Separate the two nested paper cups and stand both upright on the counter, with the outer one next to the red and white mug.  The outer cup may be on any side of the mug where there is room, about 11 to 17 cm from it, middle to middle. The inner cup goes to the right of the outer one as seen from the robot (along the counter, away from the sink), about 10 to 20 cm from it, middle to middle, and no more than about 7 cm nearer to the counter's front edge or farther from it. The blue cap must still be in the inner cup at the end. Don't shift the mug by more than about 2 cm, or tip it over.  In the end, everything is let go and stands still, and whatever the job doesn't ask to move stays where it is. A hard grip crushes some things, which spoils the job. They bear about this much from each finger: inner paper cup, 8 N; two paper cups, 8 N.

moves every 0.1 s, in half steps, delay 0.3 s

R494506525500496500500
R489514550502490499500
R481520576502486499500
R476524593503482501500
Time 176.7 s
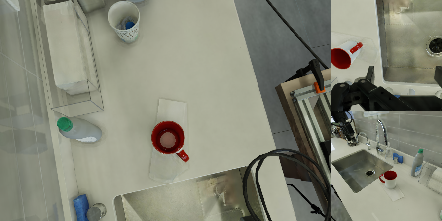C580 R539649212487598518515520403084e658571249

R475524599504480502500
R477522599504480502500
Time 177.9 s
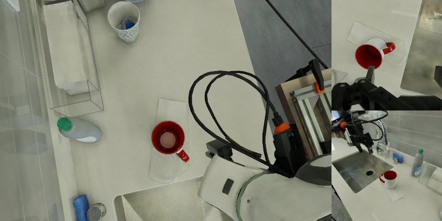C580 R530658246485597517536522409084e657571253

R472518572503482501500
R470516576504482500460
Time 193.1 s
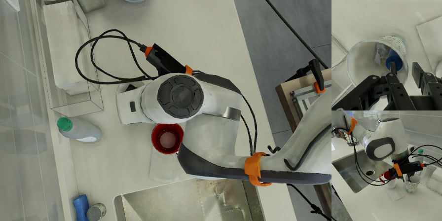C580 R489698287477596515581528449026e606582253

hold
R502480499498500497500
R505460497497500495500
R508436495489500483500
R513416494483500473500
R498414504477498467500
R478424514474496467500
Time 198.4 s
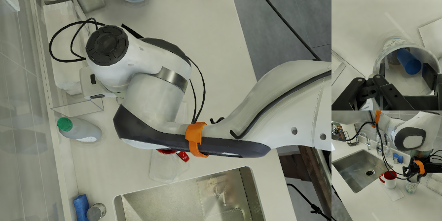C580 R483698293502600500585498447055e591595258

R501510502
R500510500
R502510499
R504508500
R500500500
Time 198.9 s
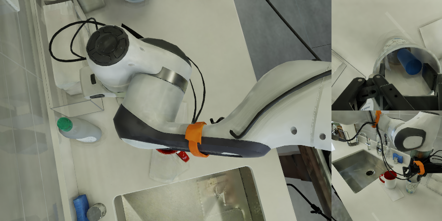C580 R482698293501600500585499447055e590595258

hold
hold
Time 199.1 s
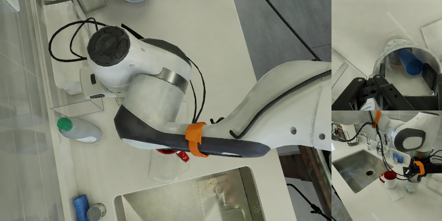C580 R482698293500600500585500447055e590595258

hold
R500490500
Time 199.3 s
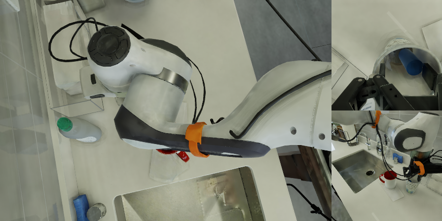C580 R482698293500600500585500447055e591595258

R500478500
R502456499
R502434499
R503404498
R508380497
R512370500
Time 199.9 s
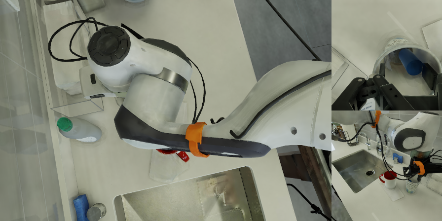C580 R481697293499600500585501447055e591595258

R513370501
R514384503
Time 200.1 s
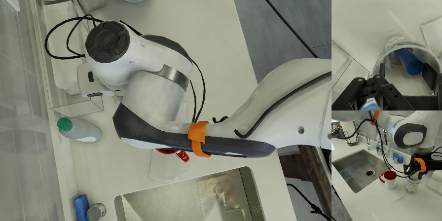C580 R481692293499600500585501447055e592594258

R515400505504502495500
R513432506503502493500
